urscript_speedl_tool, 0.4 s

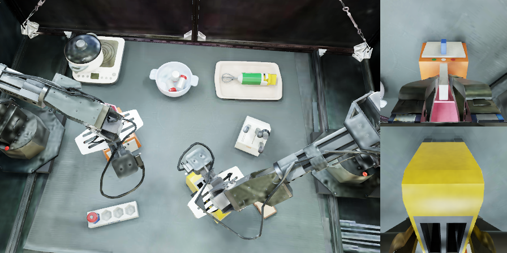R 59 814 179, -21 94 27, -80 0 -60, 48. L -181 731 302, -8 98 18, -87 2 -49, 12. Camera 877, 2 91 41, 100 -2 0

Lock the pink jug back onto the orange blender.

speedl(in_tool([0.000, 0.000, 0.000, 0.00, 0.00, 0.00]), a=5) # right
rq_move(239) # right
speedl(in_tool([0.001, 0.006, 0.007, 0.01, -0.02, 0.10]), a=5) # left
rq_move(255) # left
